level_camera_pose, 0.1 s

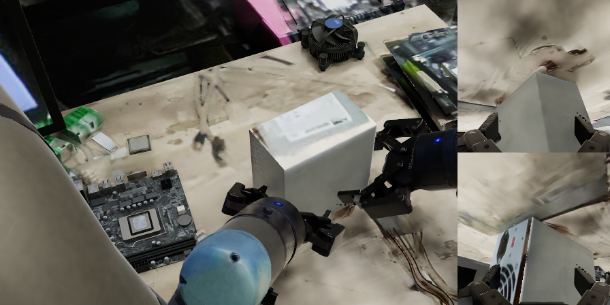R 119 657 569, -78 51 36, -36 12 -93, 88. L 40 657 514, 26 61 75, -89 -14 43, 88. Camera 719, -5 73 68, 100 7 0
R530664392422551536464512407088 L510664378526561575411486543088

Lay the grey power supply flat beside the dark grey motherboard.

R529665392422551536465512407088 L511664379526561575411486543088
